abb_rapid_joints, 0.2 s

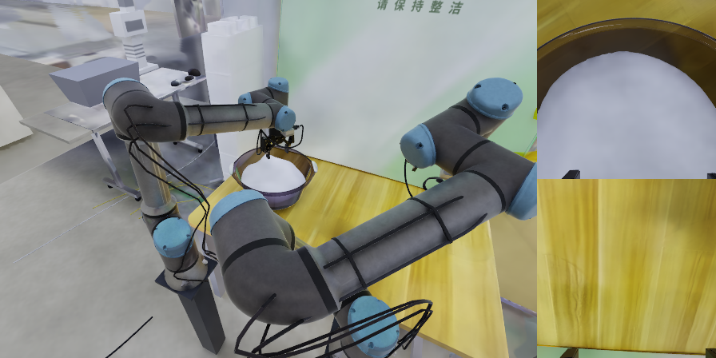R joints 46 -127 110 -94 -70 -42, 373 -357 436, 48 0 -88, -2 100 -1, 87. L joints 61 -86 99 -104 -90 -83, 516 174 247, 1 0 -100, -81 59 0, 88. Camera -330 -189 886, 69 33 -64, 43 -90 -1
T_ROB_R: MoveAbsJ [45.8,-127.1,109.9,-94.4,-70.4,-41.7], vmax, fine, tool0;
T_ROB_R: g_MoveTo 87.5;
T_ROB_L: MoveAbsJ [61.0,-85.8,99.0,-103.8,-89.7,-82.6], vmax, fine, tool0;
T_ROB_L: g_MoveTo 87.5;

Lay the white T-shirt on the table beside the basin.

T_ROB_L: MoveAbsJ [60.7,-84.6,98.5,-103.9,-90.1,-84.5], vmax, fine, tool0;
